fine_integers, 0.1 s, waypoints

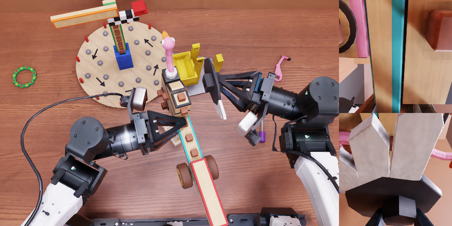R 301 -105 341, 38 93 0, 0 0 100, 23. L 215 -9 322, 21 -98 0, 3 0 100, 27. Camera 48 24 895, 32 -2 -95, -3 -100 1
30149,-10535,34098,3941,20104,20051,2311,21516,-883,32165,15640,1898,1436,2658

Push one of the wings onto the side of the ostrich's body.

29542,-9195,34501,3478,20237,20359,0,21548,-839,32121,15700,1868,1508,0
